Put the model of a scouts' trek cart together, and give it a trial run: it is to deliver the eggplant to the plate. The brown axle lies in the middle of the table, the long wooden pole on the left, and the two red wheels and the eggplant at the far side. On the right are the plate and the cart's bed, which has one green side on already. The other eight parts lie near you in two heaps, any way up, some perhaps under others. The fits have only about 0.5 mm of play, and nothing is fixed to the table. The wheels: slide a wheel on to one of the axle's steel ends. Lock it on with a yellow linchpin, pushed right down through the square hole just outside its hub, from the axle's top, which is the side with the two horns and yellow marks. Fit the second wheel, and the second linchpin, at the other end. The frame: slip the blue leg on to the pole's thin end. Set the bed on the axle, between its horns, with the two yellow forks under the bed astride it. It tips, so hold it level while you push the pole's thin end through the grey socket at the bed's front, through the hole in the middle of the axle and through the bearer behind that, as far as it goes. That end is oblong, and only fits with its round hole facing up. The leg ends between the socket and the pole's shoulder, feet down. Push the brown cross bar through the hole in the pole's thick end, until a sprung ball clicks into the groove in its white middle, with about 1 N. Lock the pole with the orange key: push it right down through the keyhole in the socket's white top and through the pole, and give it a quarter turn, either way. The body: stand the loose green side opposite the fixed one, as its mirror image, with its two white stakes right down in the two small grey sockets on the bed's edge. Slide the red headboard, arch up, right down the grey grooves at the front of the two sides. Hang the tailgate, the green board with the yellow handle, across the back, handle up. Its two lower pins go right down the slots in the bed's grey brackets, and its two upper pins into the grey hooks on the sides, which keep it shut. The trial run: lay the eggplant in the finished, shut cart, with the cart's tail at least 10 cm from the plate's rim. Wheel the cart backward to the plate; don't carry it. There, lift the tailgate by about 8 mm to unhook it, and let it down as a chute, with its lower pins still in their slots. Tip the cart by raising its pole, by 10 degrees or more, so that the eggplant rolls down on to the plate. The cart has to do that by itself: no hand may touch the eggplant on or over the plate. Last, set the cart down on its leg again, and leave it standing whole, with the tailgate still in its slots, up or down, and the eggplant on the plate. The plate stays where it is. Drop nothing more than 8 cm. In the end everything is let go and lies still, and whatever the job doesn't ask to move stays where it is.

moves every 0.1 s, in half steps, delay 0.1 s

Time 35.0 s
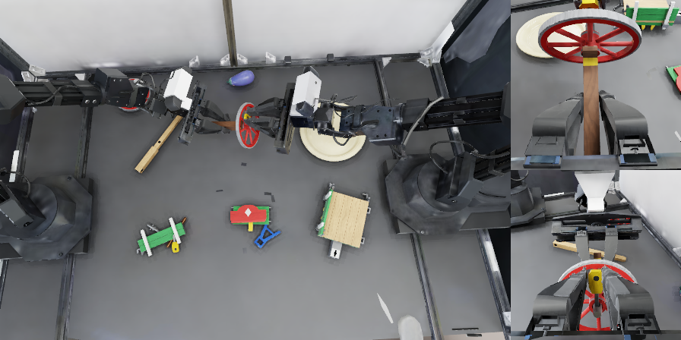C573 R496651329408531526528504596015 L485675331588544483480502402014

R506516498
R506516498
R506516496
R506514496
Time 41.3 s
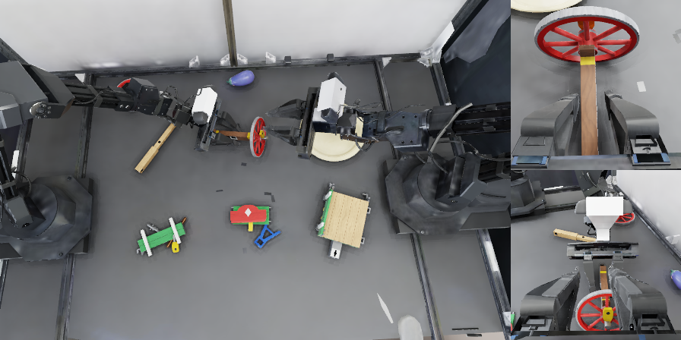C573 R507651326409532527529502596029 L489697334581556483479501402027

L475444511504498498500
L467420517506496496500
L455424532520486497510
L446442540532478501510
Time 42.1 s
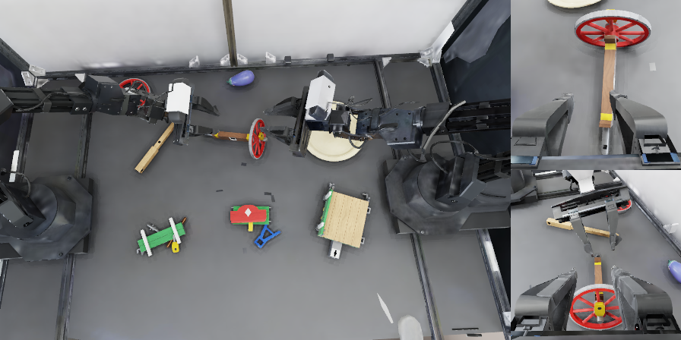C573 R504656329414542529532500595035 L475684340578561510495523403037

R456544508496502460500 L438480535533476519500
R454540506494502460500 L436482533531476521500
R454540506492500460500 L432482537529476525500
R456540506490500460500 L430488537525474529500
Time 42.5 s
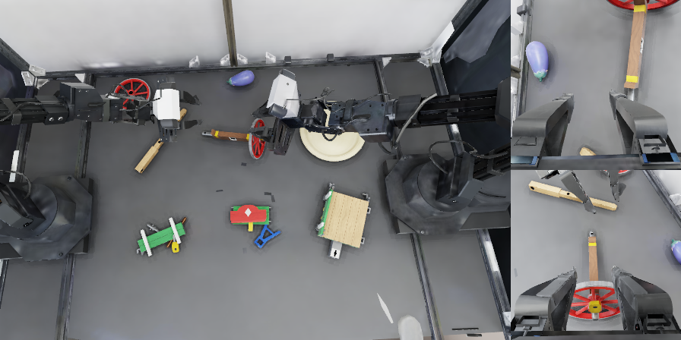C573 R496665331428564529533495594035 L464681345567566534504542409037

R456540508490500460500 L434486539521476531500
R456540506490498462500 L436482545519476533500
R456536506488496461500 L436484545513478533500
R468518501493496478500 L455488530505484524500
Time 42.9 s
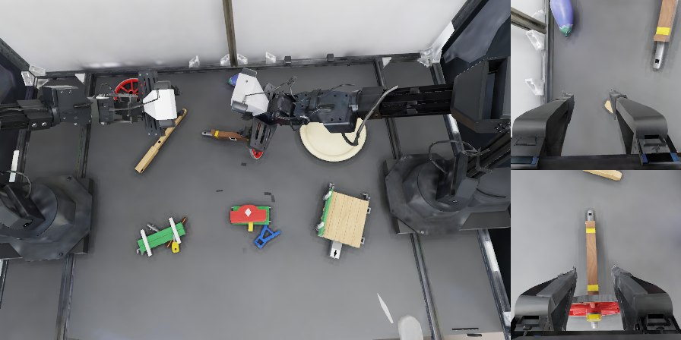C573 R488676334450583523532493594035 L450679352544573552505556417037

R468518503491496478500 L453490530499480522500
R462526506487496473500 L442496535493478528500
R458536508484496465500 L430500545490476536500
R466536510487498473500 L426500547483474533500
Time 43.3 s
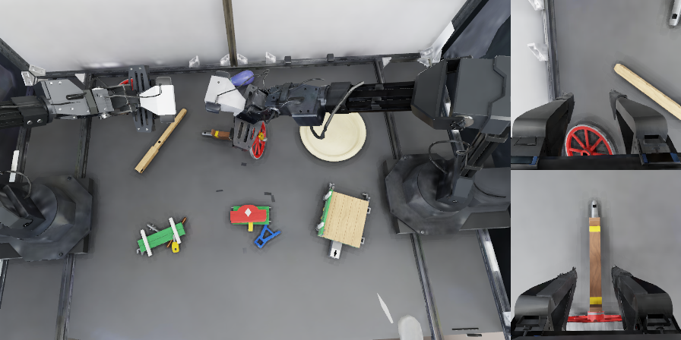C573 R483682335463591517529494595035 L442679355527580553503555416037

R473538511491498484500 L424504547477474531500
R484518507496498494500 L430500549471476525500
R488498507 L436498551467478521500
R490484506 L442496553465478514500
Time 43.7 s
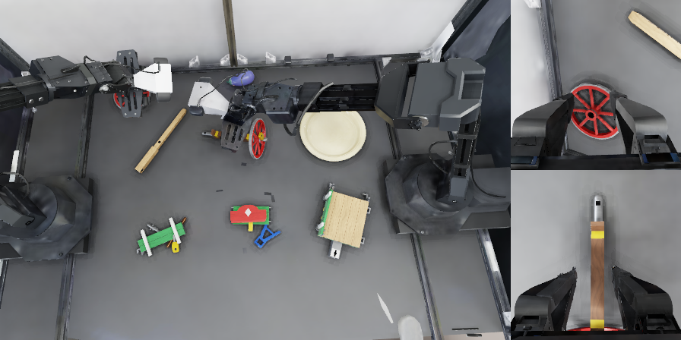C573 R480691336474596511528497596035 L429680362503592540505540408037

R492484506 L444496554466480508500
R492482506 L444504548462482504500
R494484506 L444510540462484500500
R494486506 L461508528472490499500
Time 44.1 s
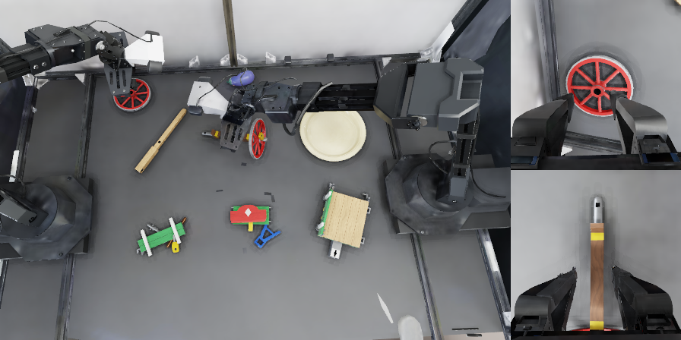C573 R480690336474596511528497596035 L420680369495598521512521403037

R494488502 L475514515482494499500
R496490502 L484520503488496499500
R498492500 L486524499490498500500
R498494500 L484520501492498500500
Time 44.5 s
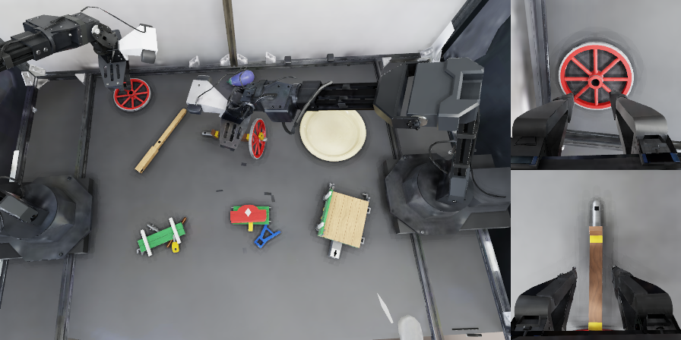C573 R479689336473596511528496596035 L416684370495600508515509402037

R498494500 L484518499494498502500
R498492500 L486516499494498502500
R500496500 L486516497494498502500
L484518497494498500500
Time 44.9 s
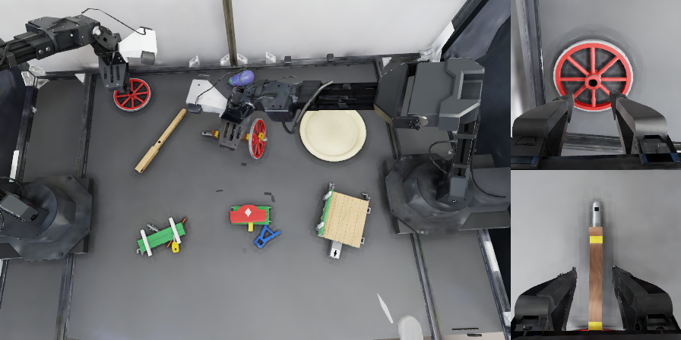C573 R479689336473596511528496596035 L415686369495600505516506401037

L486518499494498500500
L488512501
L490506502
L492504502
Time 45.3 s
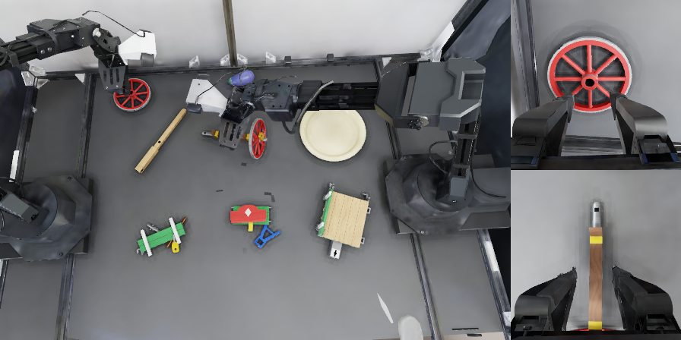C573 R479689336473596512528496596035 L414689369495600502517503401037

L494502504
L494502504
L494502504
L496500504
L496500504
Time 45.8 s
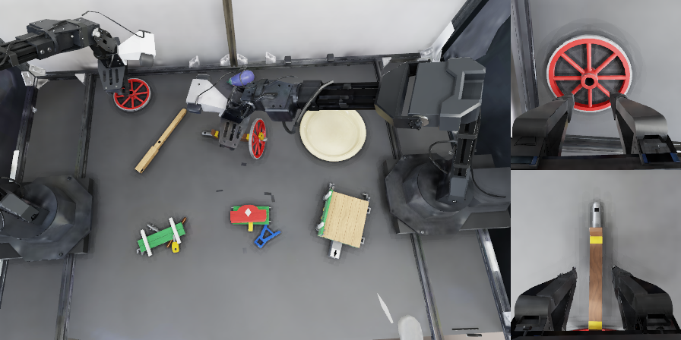C573 R479689336473596512528496596035 L413689369495600502517502401037

hold
hold
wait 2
R496514500502500498500 L502512502
R496526500504500498500 L502524502
